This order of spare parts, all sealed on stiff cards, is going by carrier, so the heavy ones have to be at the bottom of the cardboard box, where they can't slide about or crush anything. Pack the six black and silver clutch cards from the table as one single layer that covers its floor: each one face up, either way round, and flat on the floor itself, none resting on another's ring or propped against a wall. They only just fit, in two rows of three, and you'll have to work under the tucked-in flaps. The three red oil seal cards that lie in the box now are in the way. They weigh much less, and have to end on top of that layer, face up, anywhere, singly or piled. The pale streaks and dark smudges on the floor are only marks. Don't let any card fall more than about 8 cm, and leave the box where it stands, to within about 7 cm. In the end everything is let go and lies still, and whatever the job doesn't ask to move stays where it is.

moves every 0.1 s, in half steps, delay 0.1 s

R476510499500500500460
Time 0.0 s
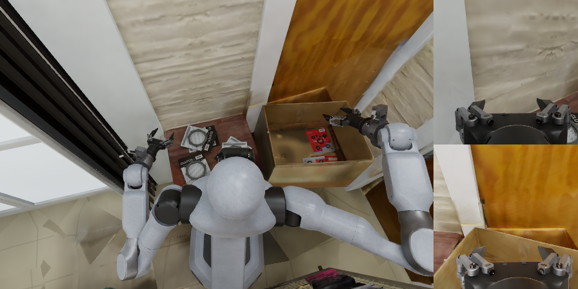C564 R624715405467557575592503539090e636673254 L434753396528525593596498472090e417761245

R452520500500500500460
R433528496500498500460e483466496
R433528496500498500472e480456498
R433536494496500498484
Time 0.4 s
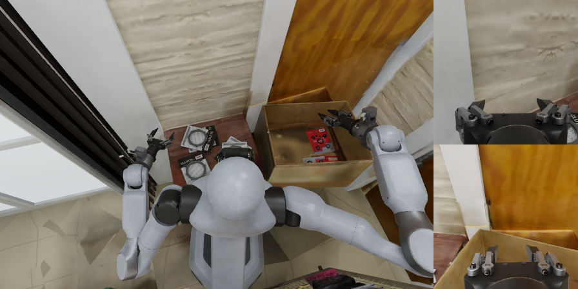C564 R615718405467555576592503538045e635671253 L434753396528525593596498472090e417761245

R431534494498498500493
R429530494e493480507
R429530496e495476513
R431534494498496498500
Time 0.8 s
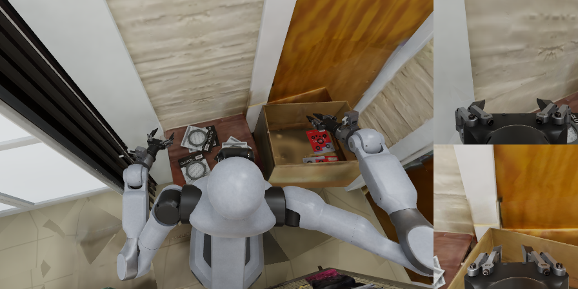C564 R602723405466556576592503538034e634668254 L434753396528525593596498472090e417761245

R429532494498492498500
R427530497498486496500
R429530496495480495500e517496538
R431530496495476495500e517496544
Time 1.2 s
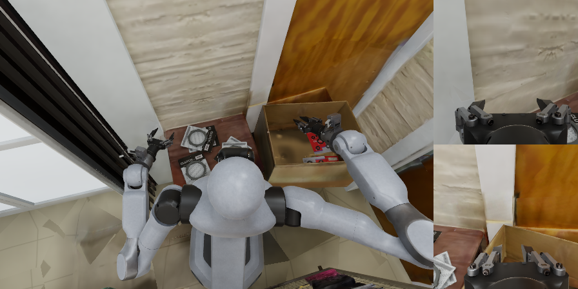C564 R588729404463558573590502545034e636668259 L434753396528525593596498472090e417761245

R431530496495474493500
R431530496495472493500
R431528496495470495500
R435528498495470495500e524516562
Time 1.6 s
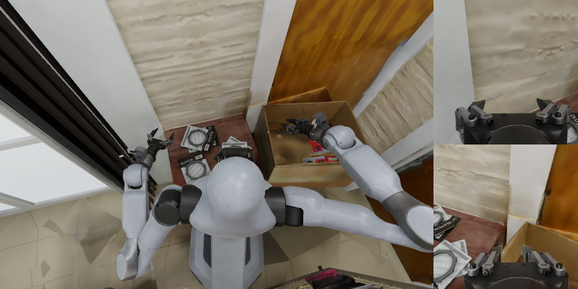C564 R573736403453562563579499561034e641670269 L434753396528525593596498472090e417761245

R437526499497470492500e520514568
R437528499495468491500
R436528500495468493500
R434524502495468495500e504496584
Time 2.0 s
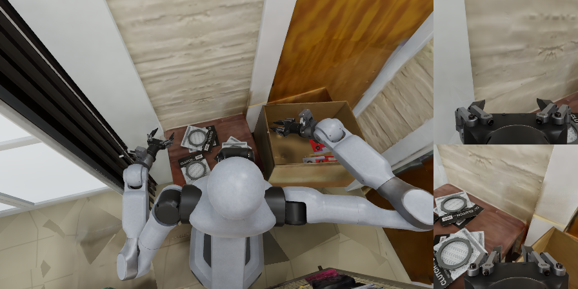C564 R559742402444567549563496578034e646675284 L434753396528525593596498472090e417761245

R434524500495468493500e472418588
R437532497495466489500
R437534496493466489500
R439532499495466489500
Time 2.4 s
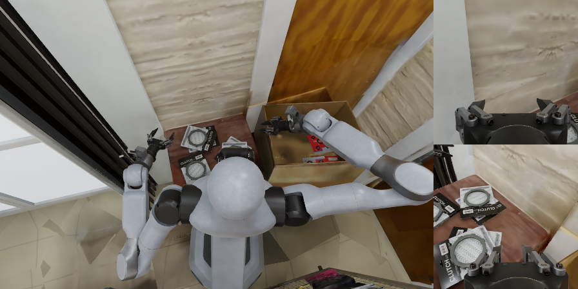C564 R544747401438572532542496590034e642666301 L434753396528525593596498472090e417761245

R440530501495466491500
R439532499495468491500
R440532501495470491500
R437530499495468491500e428466591
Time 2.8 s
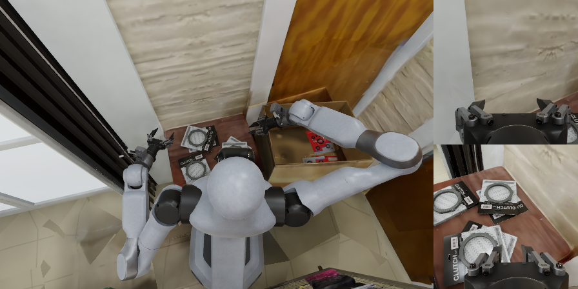C564 R531753399438577515519497598034e631655321 L434753396528525593596498472090e417761245

R438530501495470491500e424472588
R438530501497472490500
R438528501497472492500
R437528499497474492500
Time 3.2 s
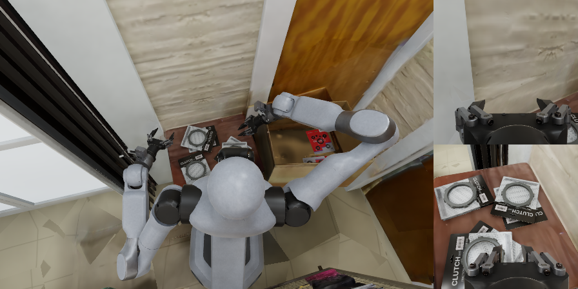C564 R517759398441581499498500600034e616650338 L434753396528525593596498472090e417761245

R436528502497476494500
R436528500497478494500
R436530502497480494500
R436528502498488496500
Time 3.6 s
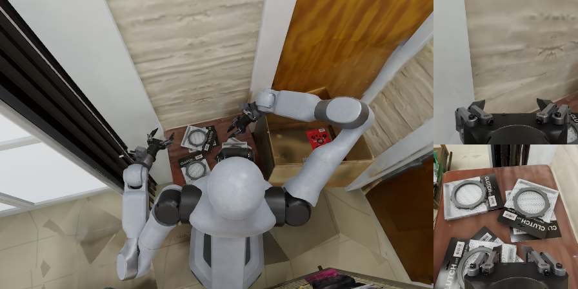C564 R504765396446583488481502598034e603651350 L434753396528525593596498472090e417761245

R436528502
R436528502
R436528500
R436528500
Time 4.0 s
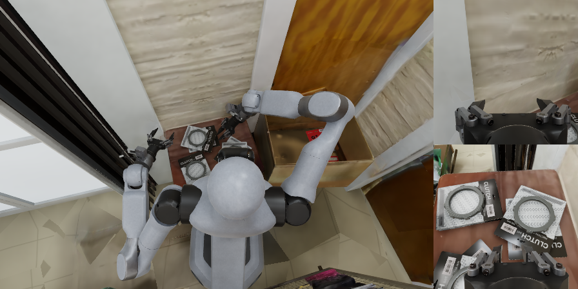C564 R491771396448584485478503597034e592654359 L434753396528525593596498472090e417761245

R439526499
R460518499
R468514502e494526519
R470514504e498532520
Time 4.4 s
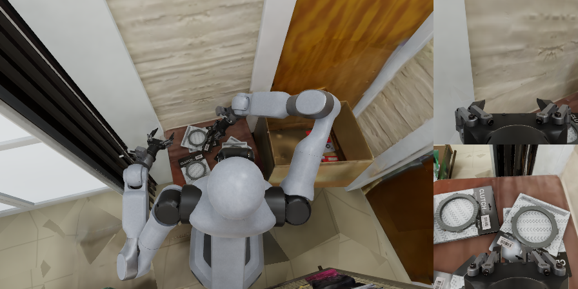C564 R481775396448584485477503597034e585657364 L434753396528525593596498472090e417761245

R468512500
R480508500
R482506500
R484508502e507526511
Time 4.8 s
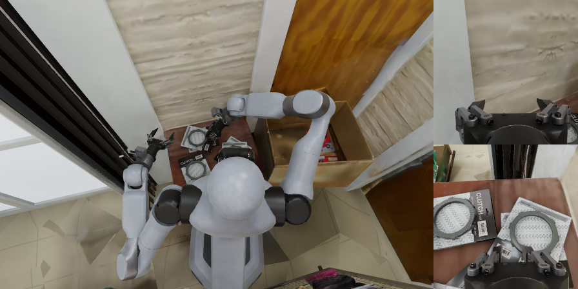C564 R476777396448584485477503597034e584662366 L434753396528525593596498472090e417761245

R484508500e512530513
R484506500
R484504502
R486506502
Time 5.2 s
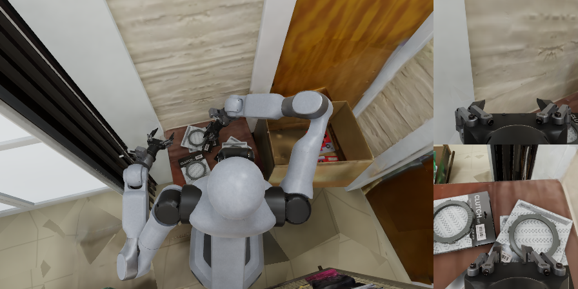C564 R473778396448584485477503597034e584666368 L434753396528525593596498472090e417761245

R490504501e509524509
R494502501e513522507
R496500500
hold
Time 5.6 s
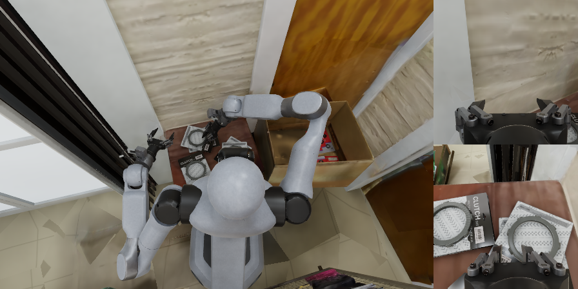C564 R472779396448584485477503597034e584669370 L434753396528525593596498472090e417761245

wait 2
R492518499
R483532496
R481538492
R485528494e498534514
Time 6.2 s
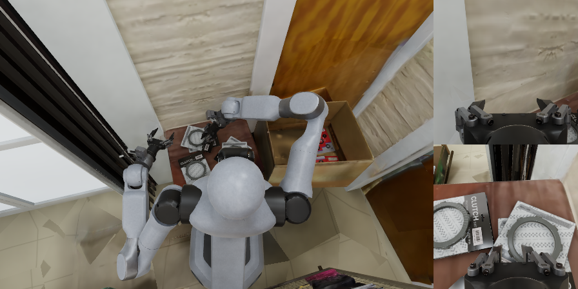C564 R470783395448584485478503597034e583671371 L434753396528525593596498472090e417761245

R488522497e503536512
R488516497
R490514499
R490512499
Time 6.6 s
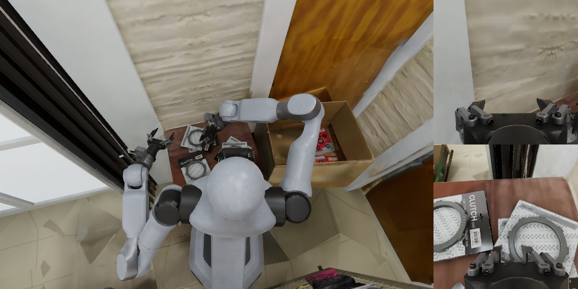C564 R467787395448584485478503597034e583677373 L434753396528525593596498472090e417761245

R490512497e501526508
R490514499e505528507
R490512499
R496506500
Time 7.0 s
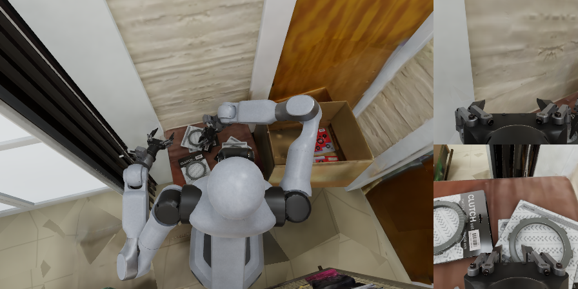C564 R466790394448584485477503597034e582680374 L434753396528525593596498472090e417761245

hold
hold
hold
R498502498500500500465
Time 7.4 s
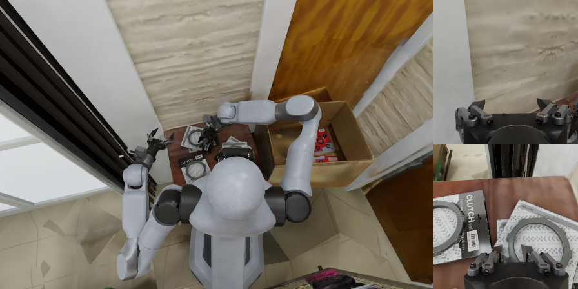C564 R465790395448584485478503597034e582681375 L434753396528525593596498472090e417761245

R498502498500500500465
R500502498500500500476
R500500500500500500488
R500500500500500500488
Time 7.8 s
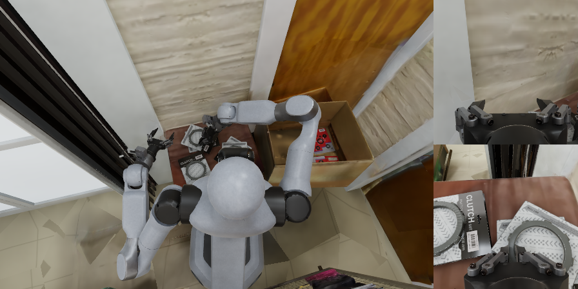C564 R465790394447584485478503597012e582681375 L434753396528525593596498472090e417761245

R500500500500500500488
R504478500
R508456501
R517438508
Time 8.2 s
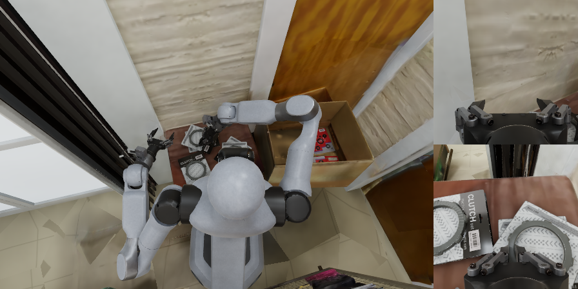C564 R466788394448584485478504597012e583680374 L434753396528525593596498472090e417761245

R526432513
R528442513
R524448511
R513470505
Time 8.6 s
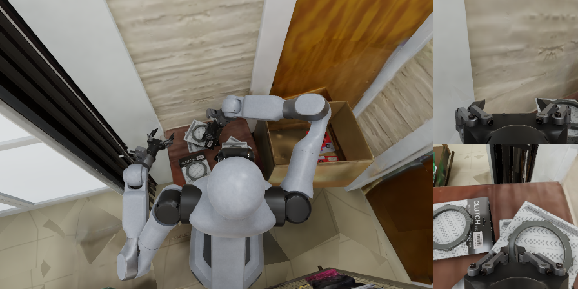C564 R471778395448584485478504597012e588673371 L434753396528525593596498472090e417761245

R503484506
R498494502
R498494502
R498494502
R498494502
R498494504
R498496502
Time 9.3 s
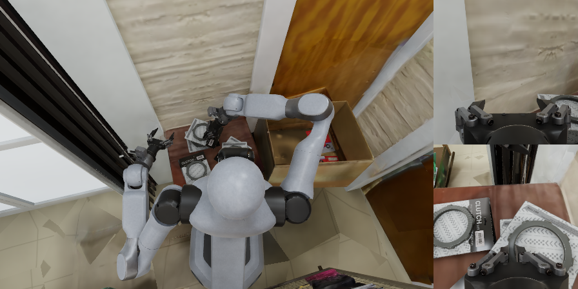C564 R472775395448584485478503597012e590672369 L434753396528525593596498472090e417761245

hold
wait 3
R525492505500502500490
R551482508500504500490
R567480508500512498490
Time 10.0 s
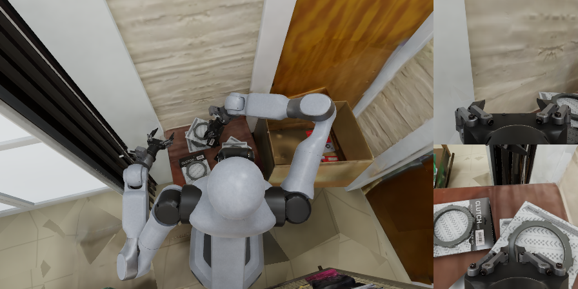C564 R475773397447584486479503598012e592671368 L434753396528525593596498472090e417761245

R567480502500516498490
R566480500500518498490e547462456
R567480502500518498490e543456453
R569480504502520498490
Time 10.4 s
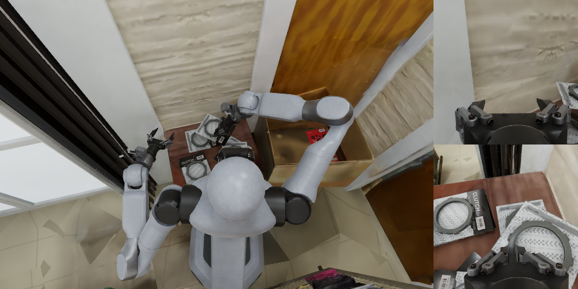C564 R489769399446584492491503600012e603666360 L434753396528525593596498472090e417761245

R571482504502524498490
R568482500500524498490
R568484500500524500490e535462443
R569484504500526500490e527456440
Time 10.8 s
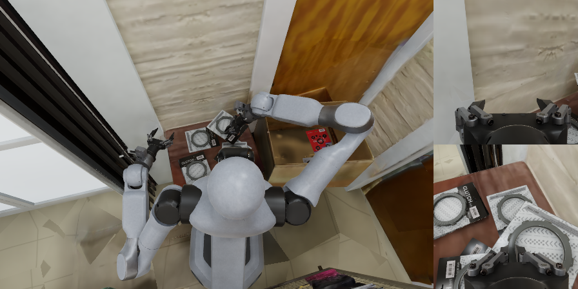C564 R503764401446584502508503600012e614662350 L434753396528525593596498472090e417761245

R575486505502526496490
R573488503502526496490
R569490502500526498490
R569490502500528500490e517468442
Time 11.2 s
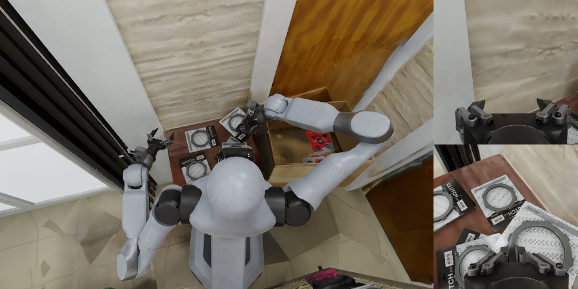C564 R518761404449585513527502596012e621656338 L434753396528525593596498472090e417761245

R571492504500528500490e507458439
R575494505502526496490
R573496505500528498490
R571496504500528498490e510478446
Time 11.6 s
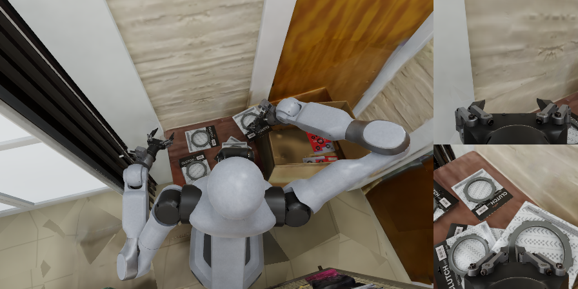C564 R533759406453585524546501589012e625652326 L434753396528525593596498472090e417761245

R571496504500526498490e496466448
R575498505502524496490
R575500505502524498490
R573502503500524500490e495476456
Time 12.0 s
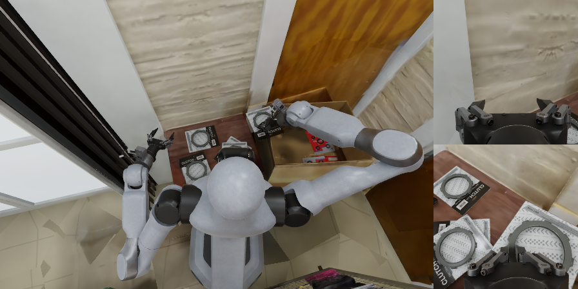C564 R548757409459585533562500578012e628648316 L434753396528525593596498472090e417761245

R571502504500524500490e479462462
R577504505500522496490
R575506505500520498490
R573508505500518498490e491484477
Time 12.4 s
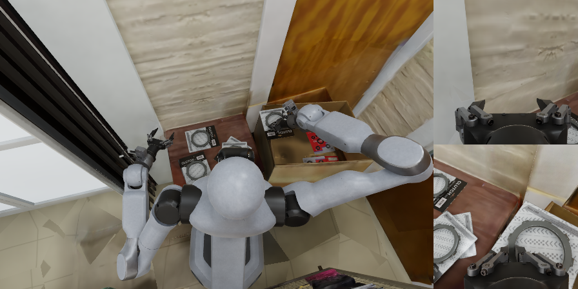C564 R563758410464585539574500567012e627645309 L434753396528525593596498472090e417761245

R575510507500516498490e484478484
R577516507500508498490
R578520509
R574524509e506506499
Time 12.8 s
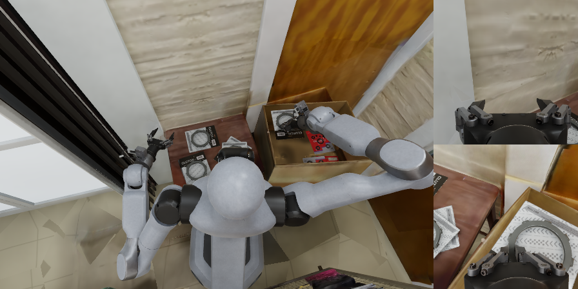C564 R578760411468585541579500562012e627644305 L434753396528525593596498472090e417761245

R572526509e504504503
R569536506
R567542504
R561548503
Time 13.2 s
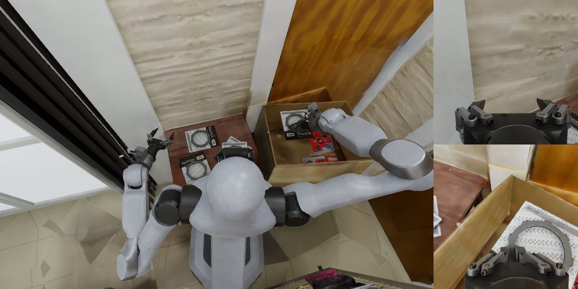C564 R591765413468585542579499562012e629647305 L434753396528525593596498472090e417761245

R557552505
R549560502
R546564500
R540568499
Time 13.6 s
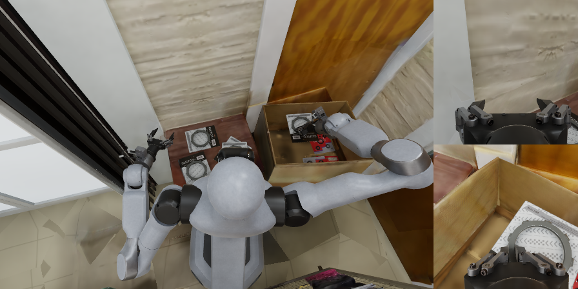C564 R601775415468585542579499561012e633653309 L434753396528525593596498472090e417761245

R534570500
R526572501
R524572501
R518574500
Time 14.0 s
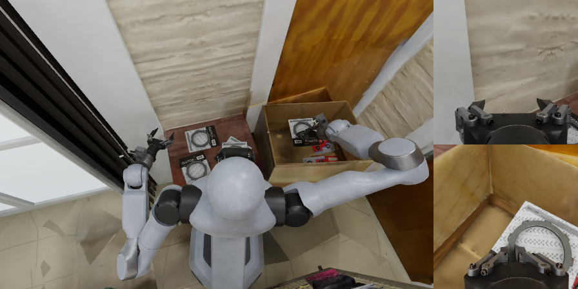C564 R607789415468585542579500561012e637661314 L434753396528525593596498472090e417761245

R516574498
R510576497
R508576497
R504576498
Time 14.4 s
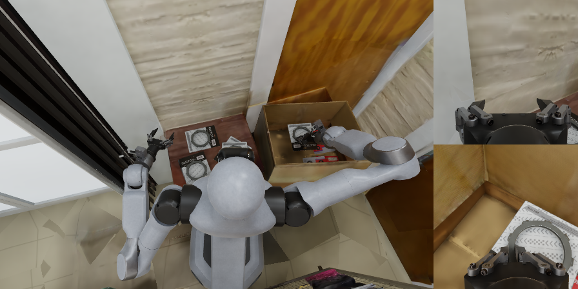C564 R609803415468585542579500561012e639669321 L434753396528525593596498472090e417761245

R502576500
R502576504
R501574510
R500570520
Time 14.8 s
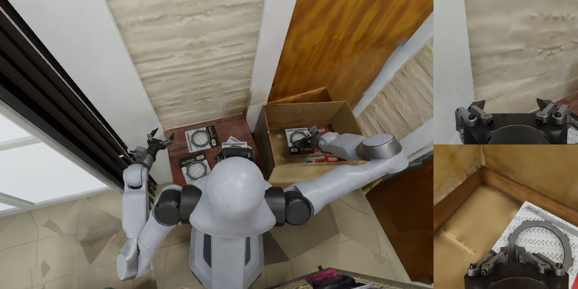C564 R609818416468585542579500561012e639678329 L434753396528525593596498472090e417761245

R501566526
R502544518
R502534516
R500532520
